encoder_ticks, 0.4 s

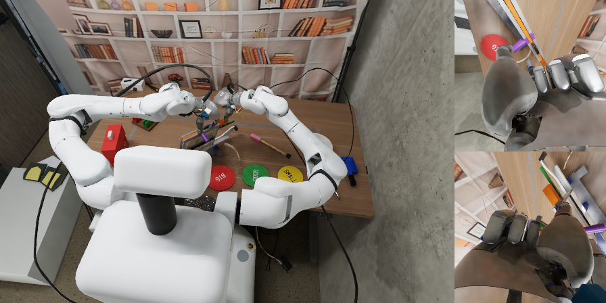R joints -7 -52 -46 -113 -32 18 42, 558 -30 268, 31 -5 -95, -71 -68 -20, 46, tips -67 -139 232, -65 -196 232, -31 -148 132, -10 -150 128, 9 -157 121. L joints -32 52 85 -142 22 29 -61, 440 24 292, 10 40 -91, 84 -53 -14, 44, tips -62 144 219, -63 201 220, -28 156 122, -8 158 118, 12 163 109. Camera -287 -155 1106, 61 7 -79, 11 -99 0
1967,1454,1527,758,1689,2256,2529,46,-67,-139,232,-65,-196,232,-31,-148,132,-10,-150,128,9,-157,121,1688,2643,3013,438,2299,2383,1354,44,-62,144,219,-63,201,220,-28,156,122,-8,158,118,12,163,109

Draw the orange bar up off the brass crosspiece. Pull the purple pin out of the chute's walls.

1968,1454,1526,757,1689,2255,2530,45,-67,-139,232,-65,-196,232,-31,-148,132,-10,-150,128,9,-157,121,1674,2618,3042,458,2327,2305,1366,43,-62,144,219,-63,201,220,-28,156,122,-8,158,118,12,163,109
